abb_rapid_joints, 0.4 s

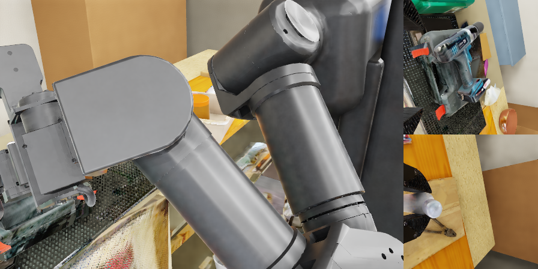R joints 13 -61 -51 -89 -49 61 15, 435 -748 458, 77 -25 -58, -31 -95 0, 30. L joints 39 28 82 -149 34 69 -64, 266 451 487, 76 -28 -59, -36 -93 -2, 105. Camera -201 722 804, 47 -76 -45, -85 -52 0
T_ROB_R: MoveAbsJ [12.9,-61.4,-51.3,-88.5,-49.0,61.3,15.3], vmax, fine, tool0;
T_ROB_R: g_MoveTo 29.8;
T_ROB_L: MoveAbsJ [38.8,28.4,82.3,-149.5,33.8,69.1,-64.3], vmax, fine, tool0;
T_ROB_L: g_MoveTo 105.2;

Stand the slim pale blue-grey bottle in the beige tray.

T_ROB_R: MoveAbsJ [12.6,-62.0,-51.9,-88.8,-49.3,62.0,15.2], vmax, fine, tool0;
T_ROB_R: g_MoveTo 0.0;
